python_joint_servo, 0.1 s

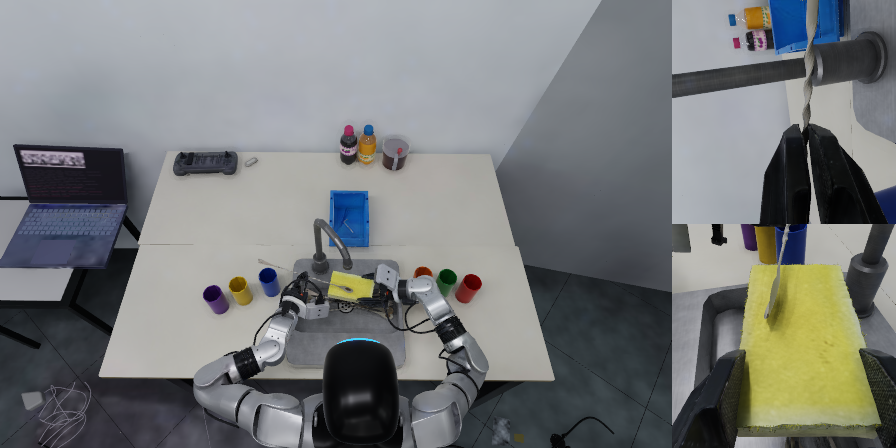R joints -48 -43 29 10 35 21 57, 333 -25 124, 17 91 -39, 98 -19 -1, 58. L joints -36 62 -49 -36 34 45 -16, 359 120 146, 92 -27 -29, -26 12 -96, 4. Camera -86 32 1086, 54 1 -84, 0 -100 -1
right.servo_j([-0.834, -0.756, 0.511, 0.170, 0.617, 0.370, 0.987])
right.gripper.move(0.058)
left.servo_j([-0.635, 1.079, -0.857, -0.621, 0.588, 0.782, -0.277])
left.gripper.move(0.004)

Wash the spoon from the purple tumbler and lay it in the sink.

right.servo_j([-0.842, -0.746, 0.518, 0.164, 0.612, 0.375, 0.980])
right.gripper.move(0.035)
left.servo_j([-0.657, 1.085, -0.845, -0.614, 0.593, 0.792, -0.286])
left.gripper.move(0.000)
